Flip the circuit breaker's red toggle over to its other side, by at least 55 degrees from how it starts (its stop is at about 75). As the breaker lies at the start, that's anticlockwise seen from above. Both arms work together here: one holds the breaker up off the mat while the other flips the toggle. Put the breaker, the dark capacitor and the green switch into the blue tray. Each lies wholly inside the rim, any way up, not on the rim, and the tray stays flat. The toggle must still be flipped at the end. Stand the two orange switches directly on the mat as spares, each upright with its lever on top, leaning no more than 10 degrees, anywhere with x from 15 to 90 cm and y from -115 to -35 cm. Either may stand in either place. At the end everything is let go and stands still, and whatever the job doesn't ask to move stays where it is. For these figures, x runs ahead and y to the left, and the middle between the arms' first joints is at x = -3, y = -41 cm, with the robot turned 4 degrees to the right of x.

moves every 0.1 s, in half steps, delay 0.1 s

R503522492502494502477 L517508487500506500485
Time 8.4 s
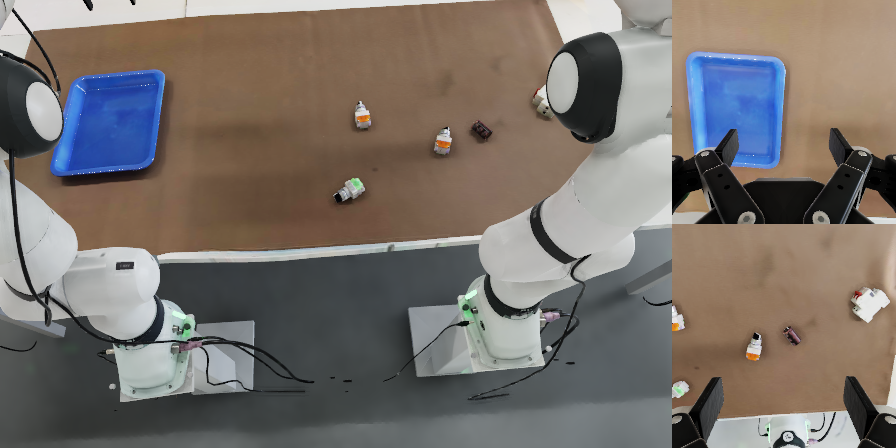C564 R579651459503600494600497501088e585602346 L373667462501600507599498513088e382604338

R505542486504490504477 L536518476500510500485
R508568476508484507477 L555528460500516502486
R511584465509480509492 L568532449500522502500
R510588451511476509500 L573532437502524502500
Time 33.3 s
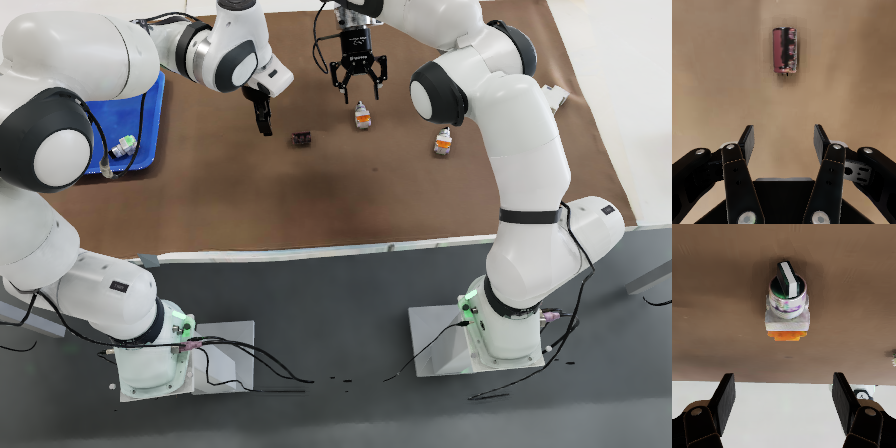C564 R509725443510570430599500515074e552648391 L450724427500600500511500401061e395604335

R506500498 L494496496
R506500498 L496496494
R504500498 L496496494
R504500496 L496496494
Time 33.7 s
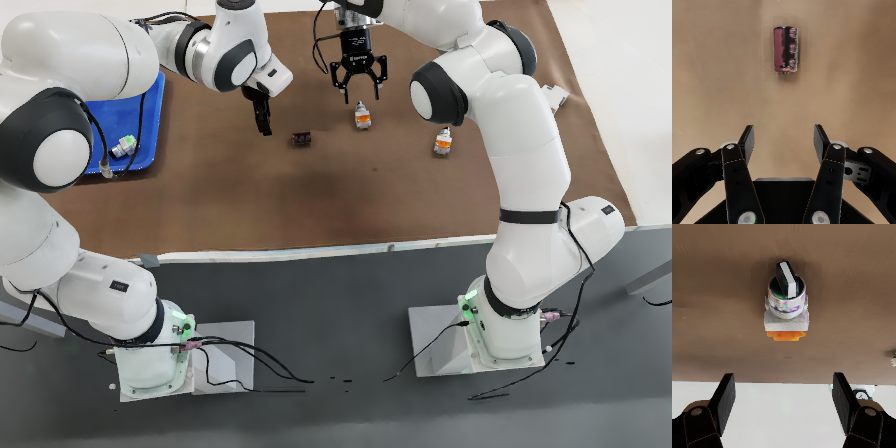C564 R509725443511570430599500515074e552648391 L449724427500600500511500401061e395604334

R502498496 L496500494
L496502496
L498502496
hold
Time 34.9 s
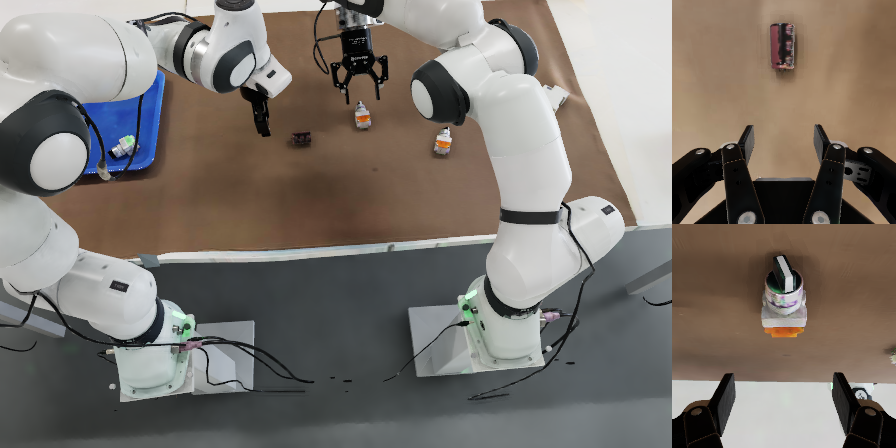C564 R510724442511570430599499515074e552646390 L449723426499600500511500401061e395604333

hold
hold
hold
hold
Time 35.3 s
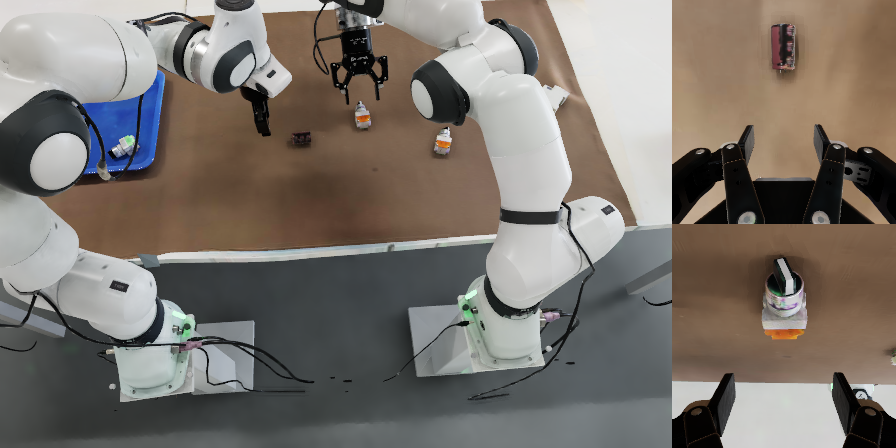C564 R510725443511570430599499515074e552646390 L449723426500600500511500401061e395604334

hold
R500520502 L522506504
R500538502 L542512505
R500558502 L566520509
R500570500 L585530514
R498570500 L593544521
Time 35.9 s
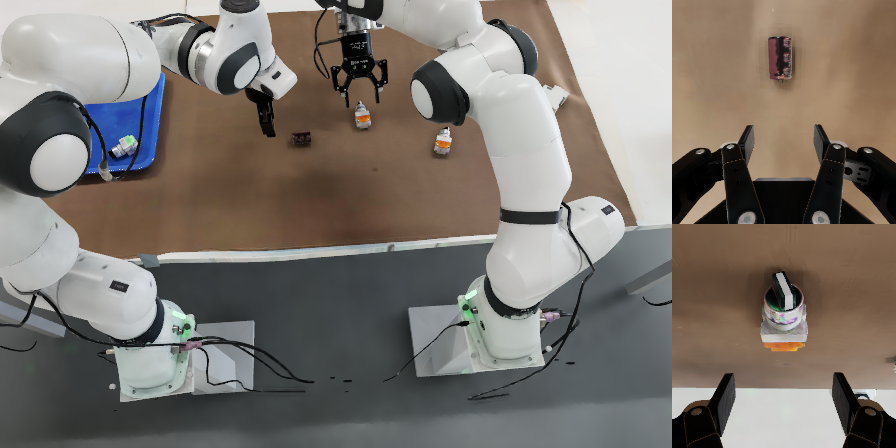C564 R510731443511571430599499514074e552648391 L456724425501600501511501401061e397605336

R500562502 L594556527
R500548504 L578570528
R500538506 L562580528
R498524506 L540578525
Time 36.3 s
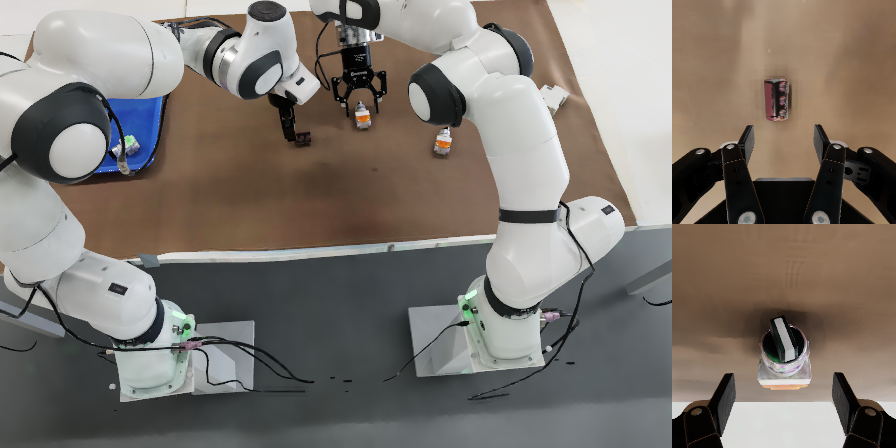C564 R510738442511570430599499514074e551650391 L466732426501600500510500401061e400608343

R498516506 L525572522
R498510506 L515556519
R500508506 L511544517
R500508506 L509528517
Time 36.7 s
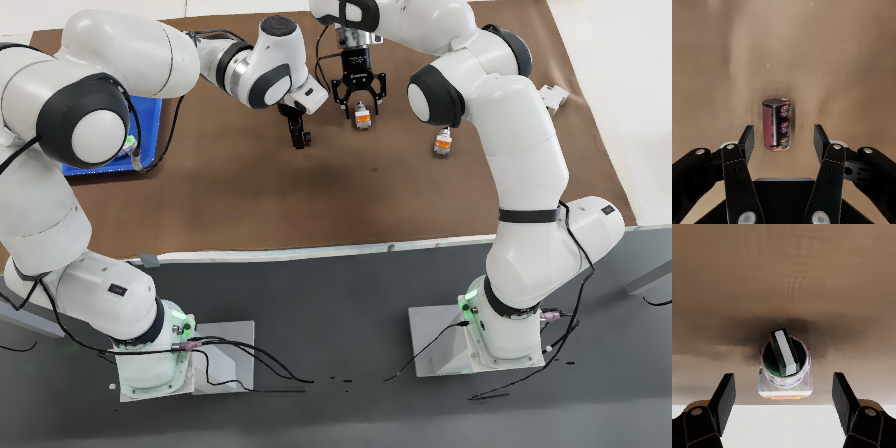C564 R510739442511570430599499514074e551650392 L468740427502600499511499401061e402611348

R500508506 L507520517
R500508506 L507514517
R498506506 L507512517
R498502506 L507512517
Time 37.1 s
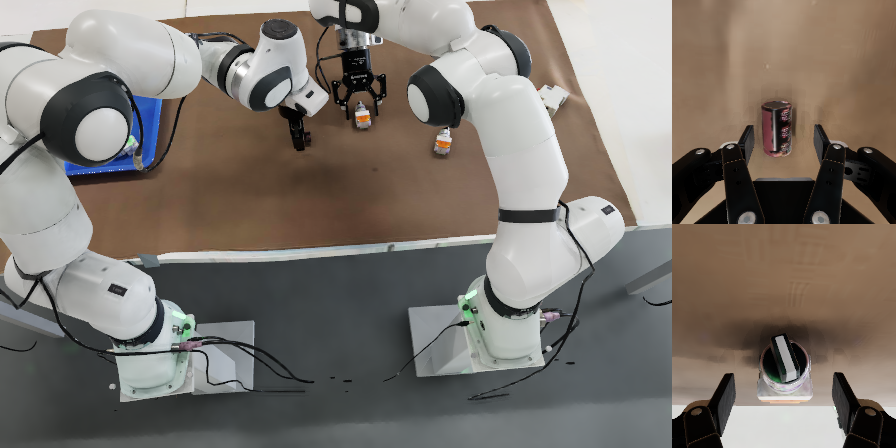C564 R510740442511570430599500515074e551651392 L468740427502600499511499401061e403612349

R500500506 L505514514
R500498504500500500460 L505514512500500502460
R502496500500500500460 L503512508500500502460
R502496498498500500460 L502506506500500502460
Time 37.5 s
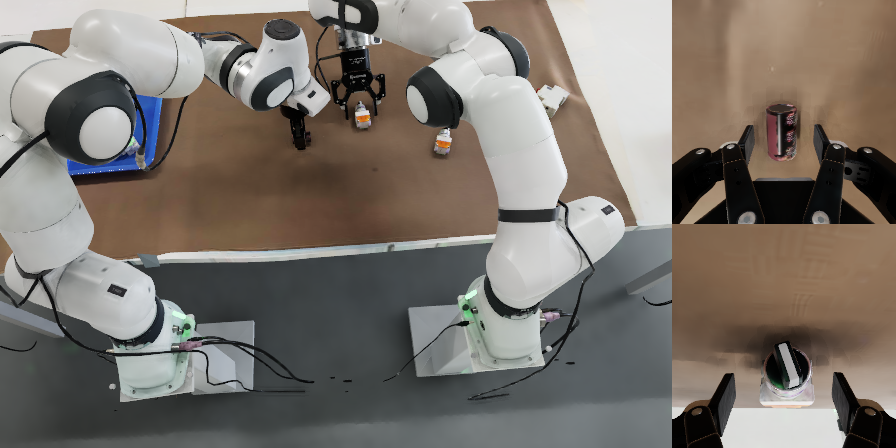C564 R509740443511571430599500515058e551652392 L469741428501600500510500401046e403613350

R502496498498500500460 L500502502500500500460
R502498498498500500460 L500496500500500500469
R502498496498500500462 L498496498500500500470
R502498496498500500462 L498496498500500500470
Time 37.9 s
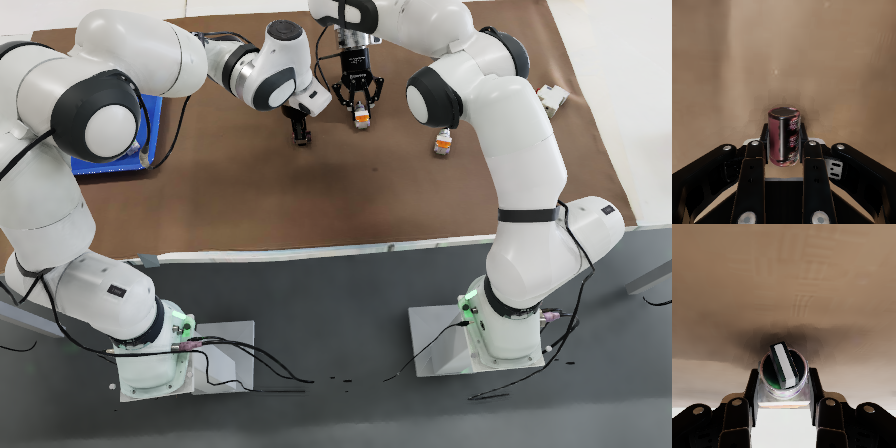C564 R509740443511571430599500515038e551652392 L469742429500600500511500401029e404613351

R502498496498500500462 L498496498500500500470
L498496498
L498496498
L498496498
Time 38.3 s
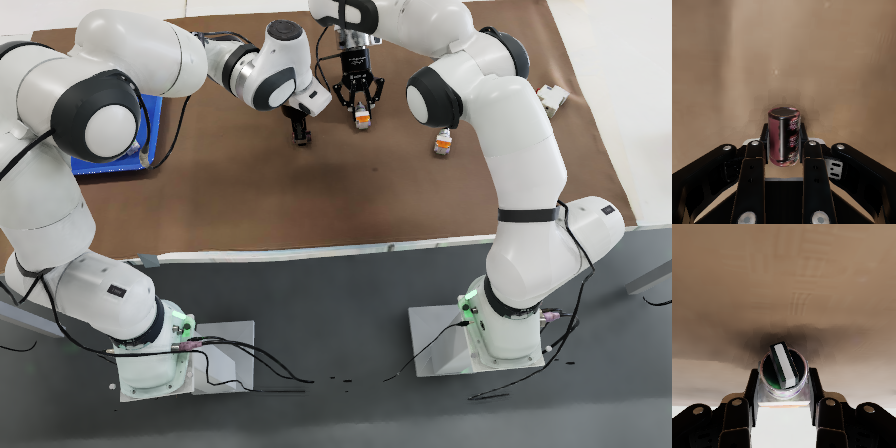C564 R510740443511570430599500515038e551652392 L469742429500600500511500401029e404613351

L498496498
R500478500 L498476498
R500458500 L498456498
R500432502 L496428496
R500410500 L497408492
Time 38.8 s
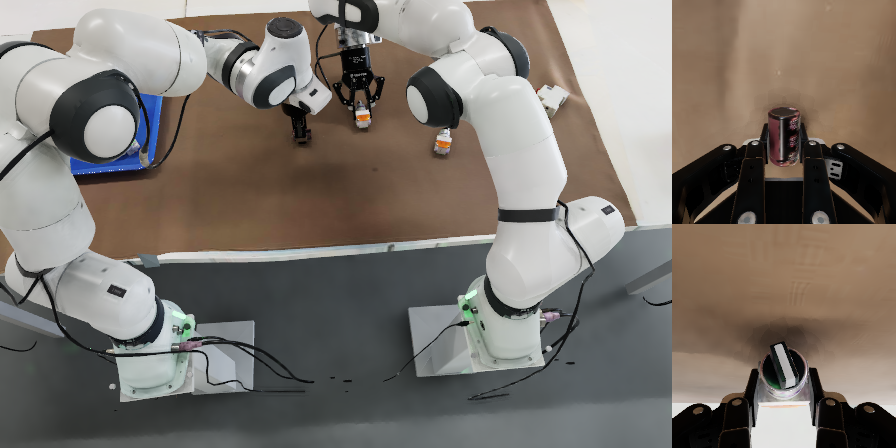C564 R510737443512570429599500516038e551651392 L469739430500600501511501401029e403612350

R498426500 L497424488
R498448498 L499450484
R498474496 L501480482494502498490
R498490494 L503498484494502496490
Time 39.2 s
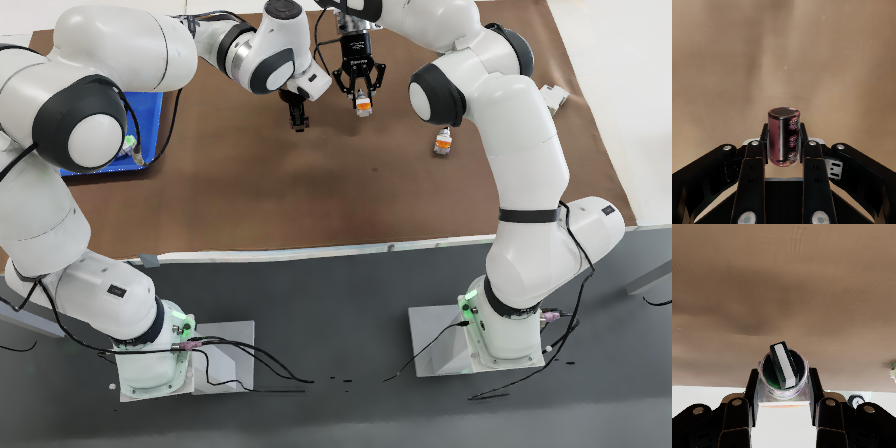C564 R510728444511570430599501517038e552650392 L468729431498600503511503401029e402610346

R499496492 L503504484494502496490
R499496492 L501504488494502496490
R501496492 L499502492
R501496492 L496500496
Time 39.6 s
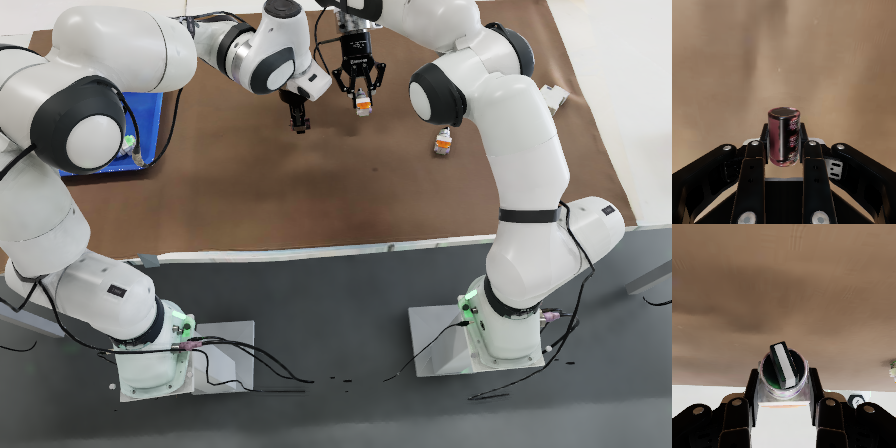C564 R510728444511570430599501517038e552649392 L469729429500600500511500401029e402610346

R499496492
R498494494
R498494496
R496496498
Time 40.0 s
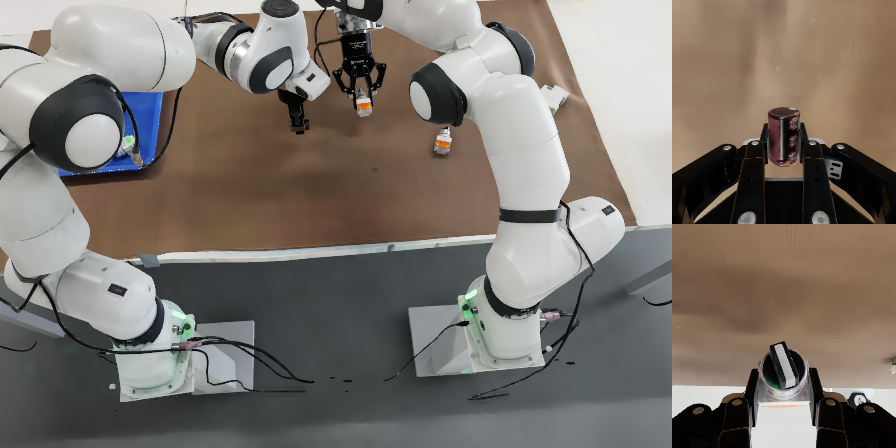C564 R510728443511570429599500516038e552649391 L469730429501600499511499401029e402610346

R496500498
R496502500
R496504502
R496506504
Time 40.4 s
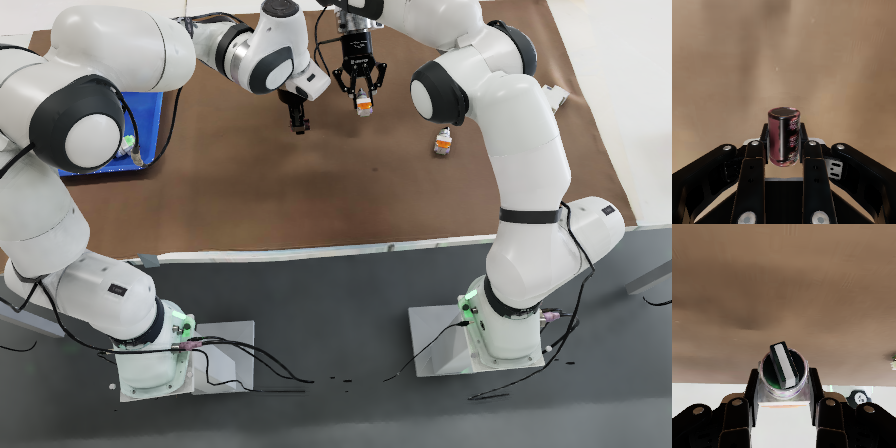C564 R510727442511570429599500516038e552648391 L469730429501600499510499401029e402610346

R498504504
R498504504
hold
hold
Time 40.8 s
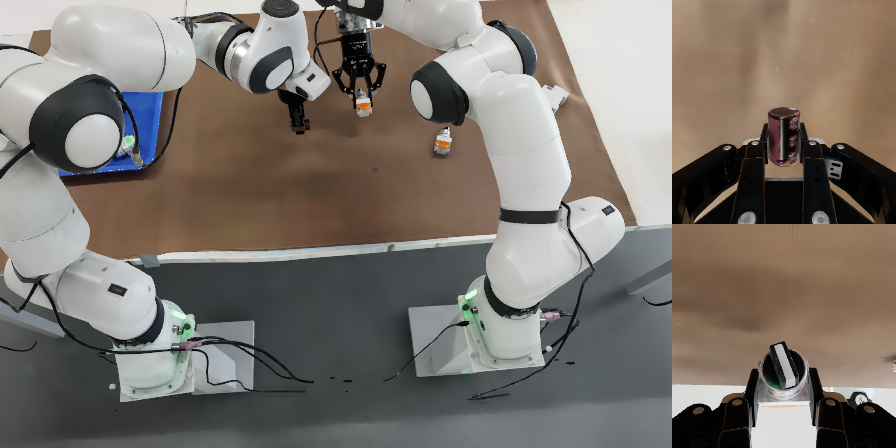C564 R510727443511570430599500515038e552648391 L469729429501600500510500401029e402610346

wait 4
R502502524514500501490 L477500508500498502490
R505502546528500504490 L455498515500494500490
R513498567540500505490 L430496523500492500490
R523490574548498505490 L414494530502490500490
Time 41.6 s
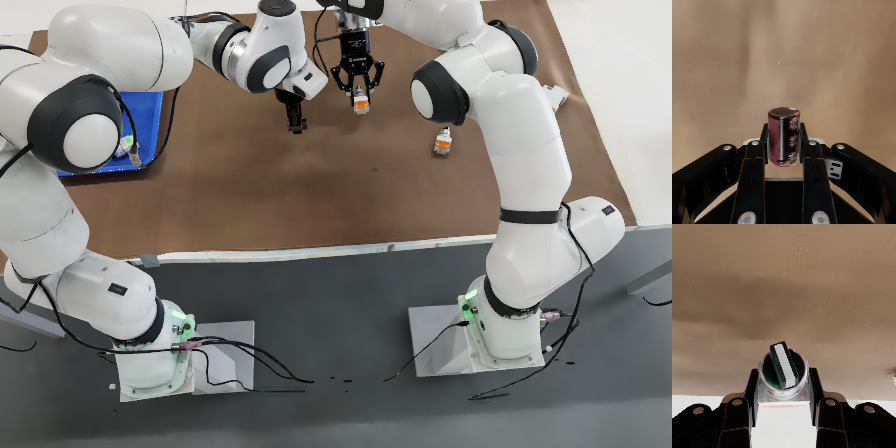C564 R508730451507580440599501513038e553644389 L463729431500600499513499401029e400609345

R531484576550496506490 L406494531502490500490
R535484573552494504490 L408492530502490500490
R537486571552492504490 L410494528502490500490
R535490571552490504490 L412494528502488500490
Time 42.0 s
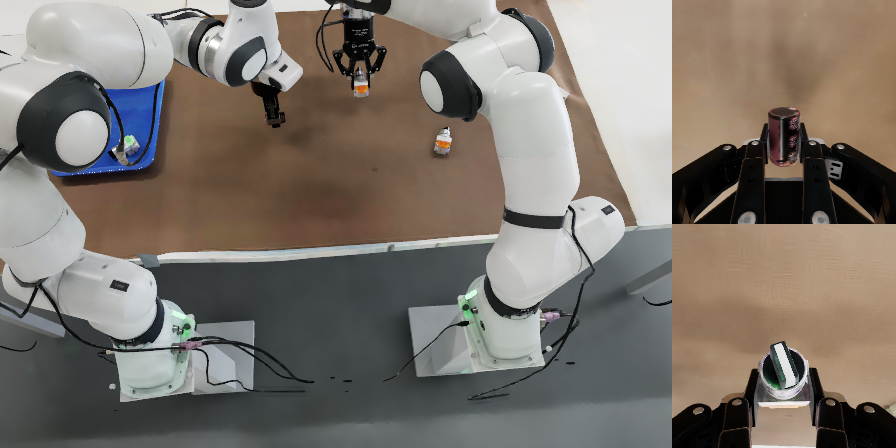C564 R509728464503592461599501511038e555636385 L450728435500600499518499402029e397608343

R535492571552490504490 L412494530502488498490
R537492571552490504490 L412494530502490498490
R537492571552492502490 L412494532502490498490
R537490571552492502490 L412496532502490500490
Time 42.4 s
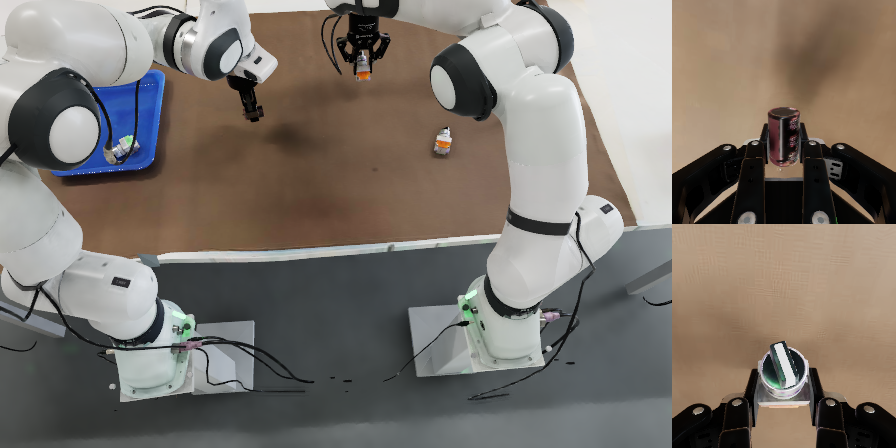C564 R511728479499600491599502511038e557627379 L434727439500600499525499403029e393606342

R535490573552492502490 L414496532502490500490
R533488573552492502490 L414496530502490500490
R533488574552492502490 L414496530502490500490
R533486576552494502490 L414494530502488500490
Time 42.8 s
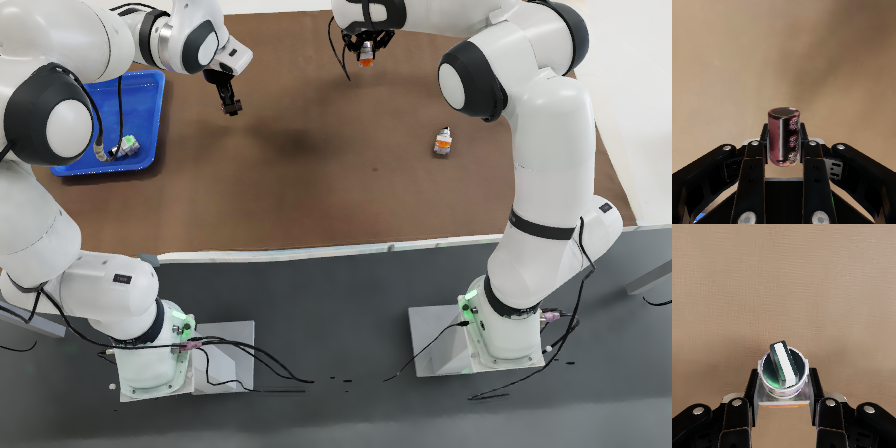C564 R513728490495599516599503513038e559624376 L422727443500600499530499405030e391606342

R531486576554494502490 L412494530502488500490
R531486578554496502490 L412494530502490500490
R529488578552498500490 L412494532502490498490
R526492580552500502490 L413494534500490498490
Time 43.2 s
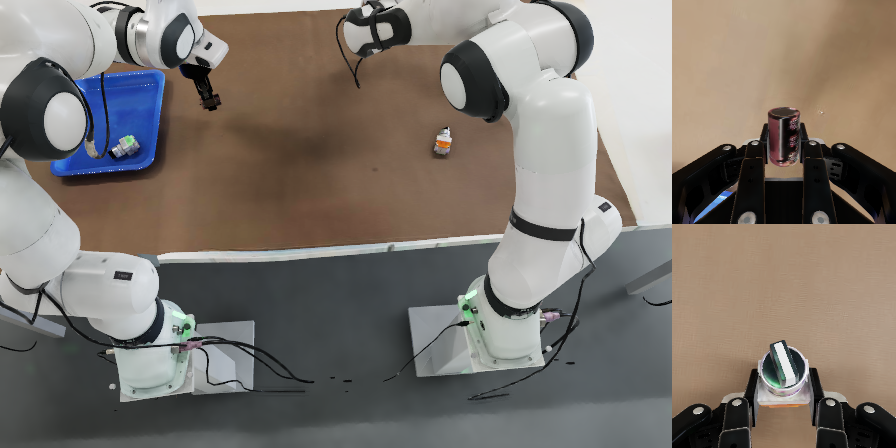C564 R516727503491590542599503515038e559624375 L408726447500600500536500407030e388606342

R522502586552500502490 L413492536500490500490
R520514592554500502490 L413492540500490500490
R514532581546500499490 L415494542500490500490
R509544569538498497490 L415496544500490500490
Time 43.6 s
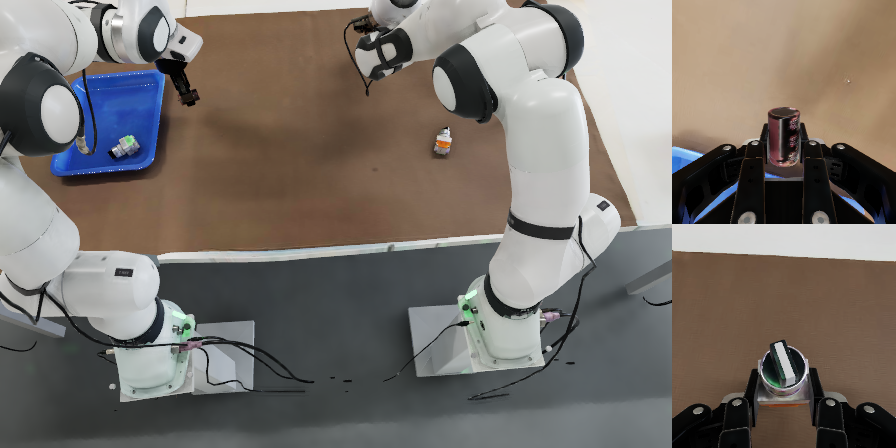C564 R520727514488576564599504514038e556628378 L394724450500600500542500409030e385606342

R503544548524498496490 L413502546500490500490
R497536538514498495490 L412506550498490500490
R496518532508498495490 L412510552498490500490
R496504532508498495490 L412512554498490500490
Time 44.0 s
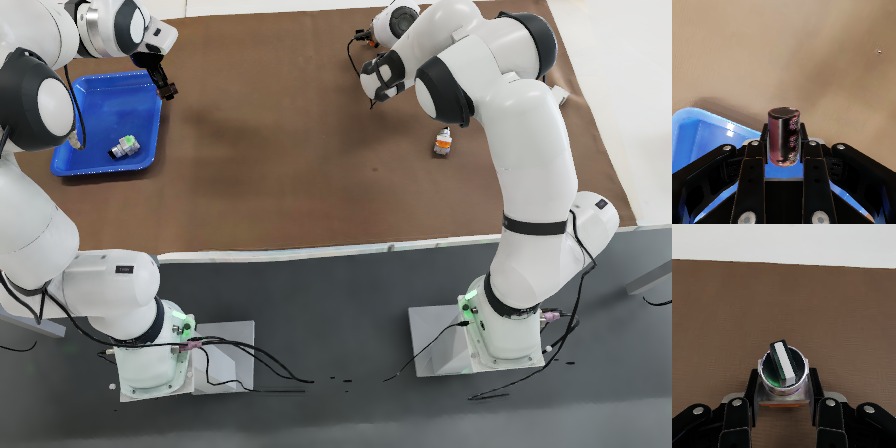C564 R520736516488571570599503515038e552634382 L379722454500600501548501412030e382607344

R498496530506498494490 L412514556498490500490
R500498528506498494490 L410516554498488500490
R500502526506500494490 L410518554498488500490
R500506526506500494490 L408522554498490500490
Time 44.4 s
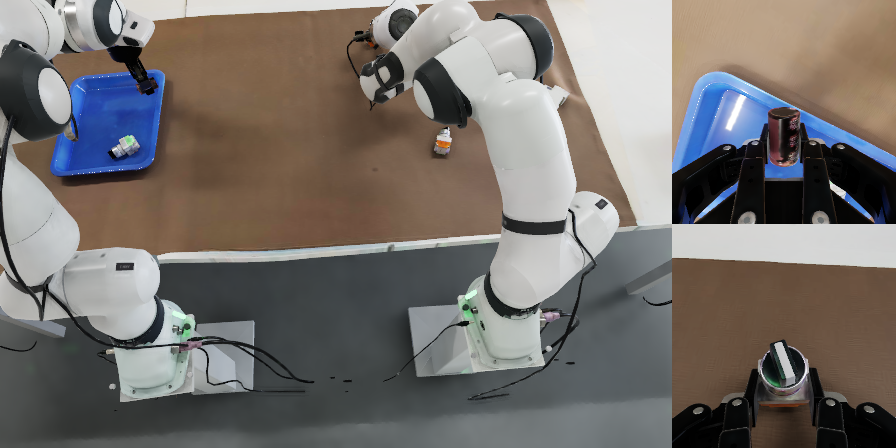C564 R520736516488570570599503515038e551635382 L367722457500600501553501415030e380609348

R498504526506498494490 L416538552498490500490
R498500526506498494490 L426550549498490500490
R498496526506498494490 L449550543498494500490
R498494526506498494490 L467556538498496500490
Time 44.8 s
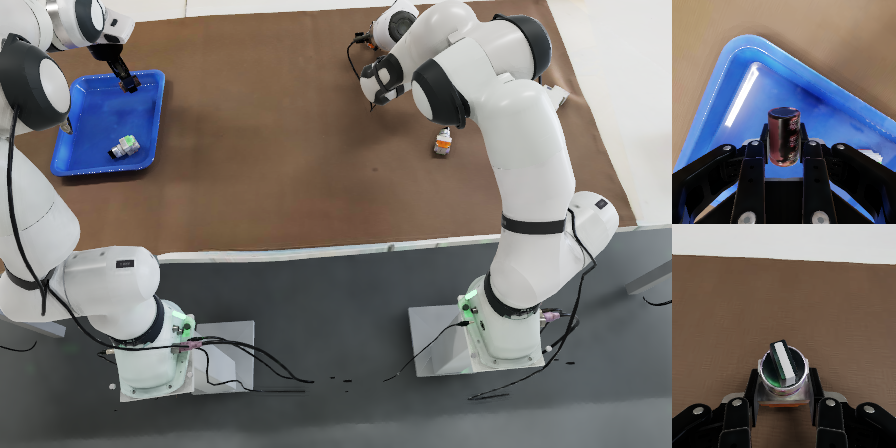C564 R520737516488570570599503515038e551636383 L356726461501600500557500418030e377611352

R498494526506498494490 L482554535
R496498524504498496490 L486552533502498502490
R497500516 L488542531
R497502510 L488540529
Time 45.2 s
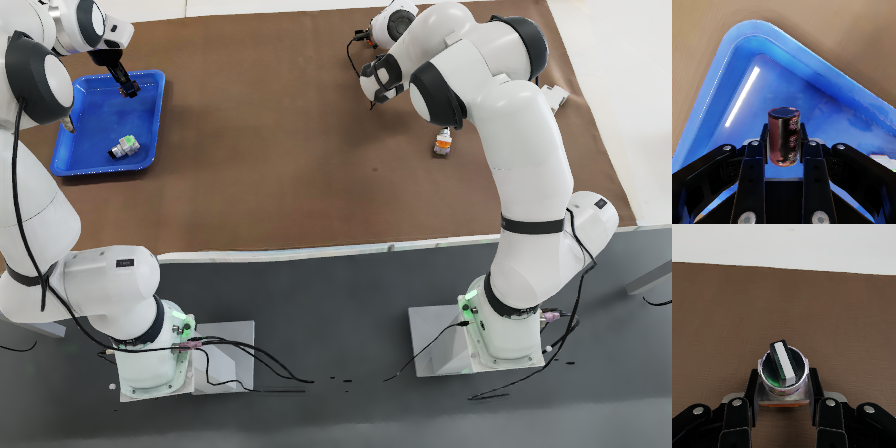C564 R520736519488569572599501515038e550638383 L354731462501600499558499419030e376614356

R502502504 L490536527
L490536525
R502498496 L490532525
R502498496 L490534523
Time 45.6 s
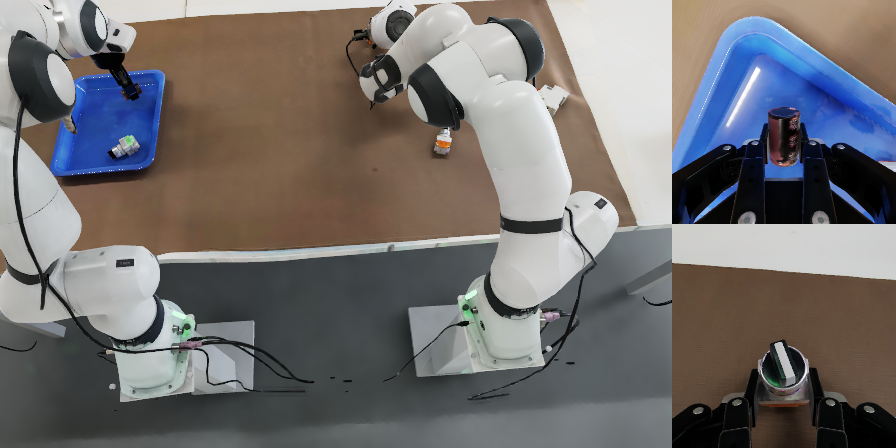C564 R520737520488568572599500516038e550639384 L354734462501600499558499419030e375615357

R502498496 L490534523
R502498496 L490534523
R502498496 L490534523
R502498496 L490530521
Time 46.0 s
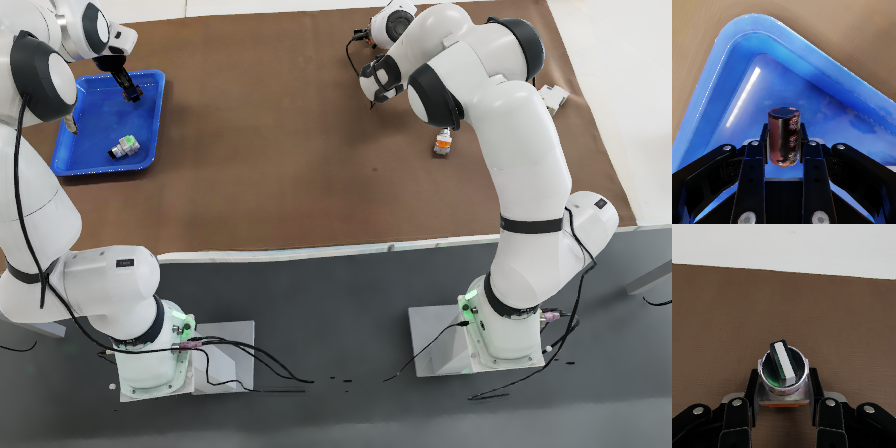C564 R520737520488568572599500516038e550639384 L354736462501600499558499419030e375615358

R502498496 L490524521
R502498496 L492520522
R502498496 L492518522
R502498496 L492518522
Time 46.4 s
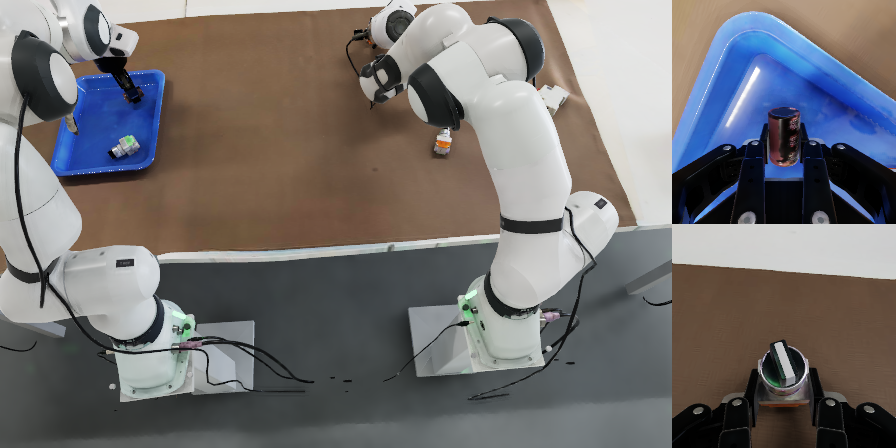C564 R520737520489568572599500516038e550639384 L354737463501600499558499419030e375616359

R502498496 L493518520
R500498496 L495514516
R500498496 L497508512
R500498494 L499502508
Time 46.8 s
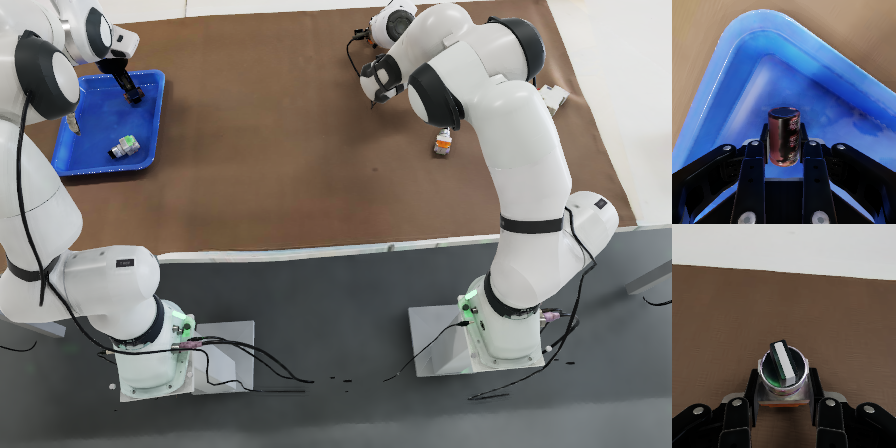C564 R520736520489568572599500515038e550639384 L353740465501600500558500419030e375617361

R500500494 L500496502
R500502494 L500494498
R500504494 L502496496
R500502496 L502496494
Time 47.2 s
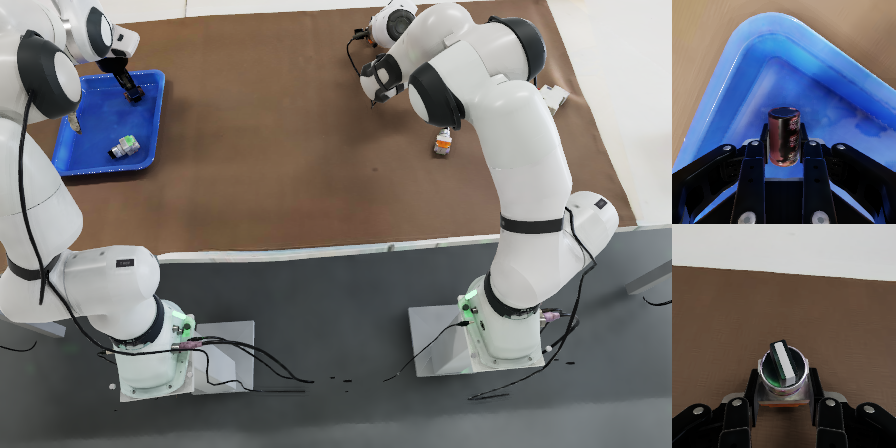C564 R520736520488568572599500515038e550638384 L353740466500600501558500419030e375618362

L502496494
L500496494
L500496494
L500496494
